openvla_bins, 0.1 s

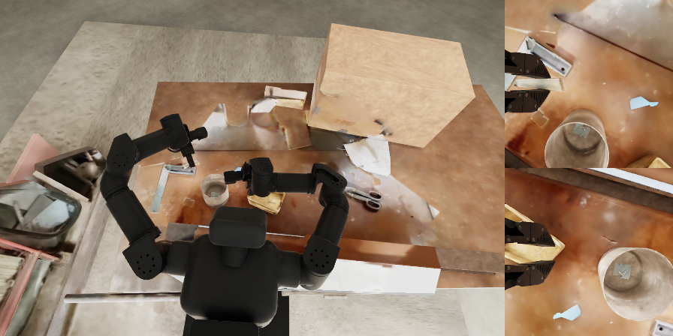R -14 106 1288, -8 46 88, -18 -88 44, 26. L -303 -23 1312, -3 51 86, 43 79 -45, 20. Camera 1297, 2 -51 -86

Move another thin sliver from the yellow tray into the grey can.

138 131 130 128 131 132 64 128 128 128 128 128 128 0
